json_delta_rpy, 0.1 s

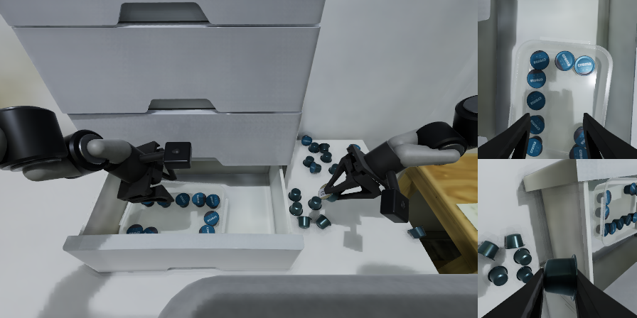R 353 -137 194, -2 60 -80, 9 80 60, 26. L 358 201 200, 19 -41 -89, -98 -4 -19, 47. Base. Camera 64 61 589, 70 0 -72, 0 -100 0

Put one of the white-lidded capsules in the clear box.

{"right": {"position": {"x": -2.2, "y": 1.6, "z": 3.0}, "rotation": {"roll": 0.7, "pitch": 0.0, "yaw": 0.6}, "grip": 0.26}, "left": {"position": {"x": 1.2, "y": -4.0, "z": 1.8}, "rotation": {"roll": -0.4, "pitch": 0.5, "yaw": 0.9}, "grip": 0.60}}
